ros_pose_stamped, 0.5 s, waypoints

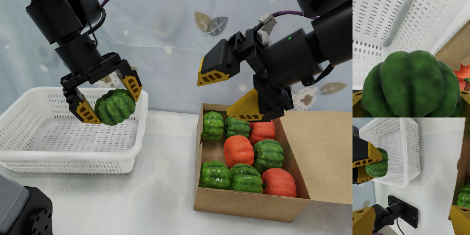R 200 -33 220, 21 68 -70, 2 -72 -69, 70. L 223 153 158, -8 -42 -90, 59 -75 30, 71. Camera -70 16 405, 75 5 -66, 9 -99 3
right_pose: {position: {x: 0.1998, y: -0.0329, z: 0.2203}, orientation: {x: -0.922, y: 0.028, z: -0.101, w: 0.373}}
right_gripper: {position: 0.0699}
left_pose: {position: {x: 0.2232, y: 0.1528, z: 0.1580}, orientation: {x: 0.929, y: 0.297, z: -0.105, w: 0.193}}
left_gripper: {position: 0.0707}

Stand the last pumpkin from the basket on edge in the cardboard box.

right_pose: {position: {x: 0.2056, y: -0.0291, z: 0.2320}, orientation: {x: -0.908, y: 0.025, z: -0.118, w: 0.402}}
right_gripper: {position: 0.0707}
left_pose: {position: {x: 0.2245, y: 0.0732, z: 0.1760}, orientation: {x: 0.864, y: 0.392, z: -0.126, w: 0.291}}
left_gripper: {position: 0.0599}
